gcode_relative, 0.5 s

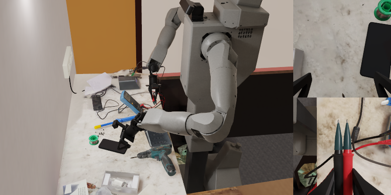R 277 -232 62, 0 46 -89, 100 0 0, 24. L 524 278 135, 57 -12 -81, -23 -97 -2, 89. Camera 525 1582 1316, -9 -82 -56, -99 11 0

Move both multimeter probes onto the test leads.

T1 G91 G1 X21.6 Y-65.2 Z-12.0 A0.0 B0.0 C0.0 S14.8
T2 G91 G1 X-7.0 Y20.2 Z11.5 A-0.9 B-2.7 C2.4 S90.0
